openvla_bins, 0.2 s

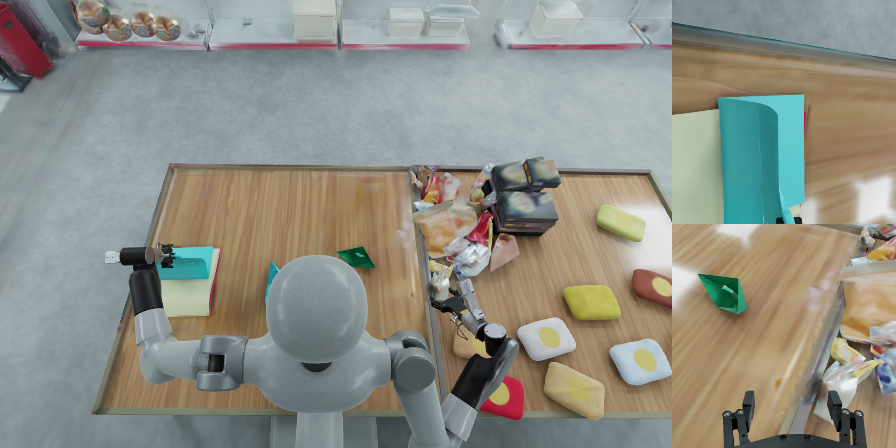R 377 253 1236, -33 -34 88, 91 -35 21, 69. L -639 125 1362, -5 9 99, -5 -99 9, 8. Camera 1418, 1 -50 -87

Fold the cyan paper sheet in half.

128 128 128 128 128 128 255 125 116 147 133 127 129 0
